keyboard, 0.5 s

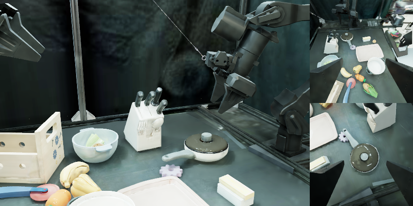R 159 236 736, -45 89 -1, -2 1 100, 86. L -194 71 498, 76 61 21, 26 0 -96, 86. Camera 382, 0 30 95, 100 0 0

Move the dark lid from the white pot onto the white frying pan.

esc
